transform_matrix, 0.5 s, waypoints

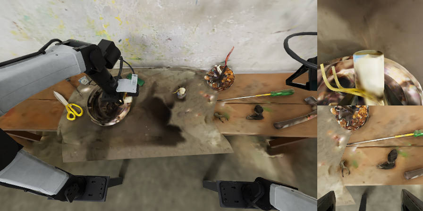R 272 -354 299, 46 0 -89, 1 -100 1, 68. L 329 177 99, 3 -16 -99, -100 -8 -1, 26. Camera 58 1 555, 47 4 -88, 3 -100 -2
right matrix: 0.890 0.013 0.455 0.272 0.017 -1.000 -0.005 -0.354 0.455 0.012 -0.890 0.299; gripper: 0.068
left matrix: 0.076 -0.997 0.026 0.329 -0.985 -0.080 -0.156 0.177 0.158 -0.014 -0.987 0.099; gripper: 0.026

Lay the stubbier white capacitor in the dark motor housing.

right matrix: 0.890 0.011 0.456 0.272 0.015 -1.000 -0.005 -0.354 0.456 0.011 -0.890 0.299
left matrix: 0.043 -0.998 0.036 0.349 -0.985 -0.048 -0.166 0.273 0.168 -0.028 -0.985 0.068; gripper: 0.020
